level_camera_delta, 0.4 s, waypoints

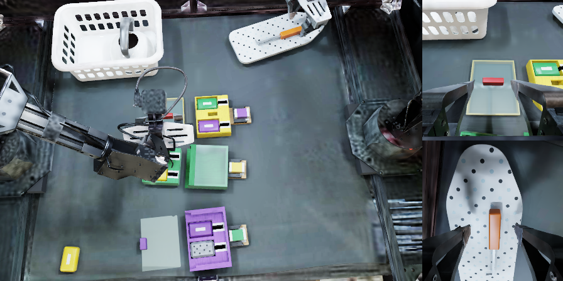R 241 772 625, -1 100 0, 36 1 -93, 57. L -118 754 336, -5 65 76, 100 0 6, 49. Camera 831, 0 94 34, 100 0 0

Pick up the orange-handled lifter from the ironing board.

R503515497499499499499 L500500500499500499501
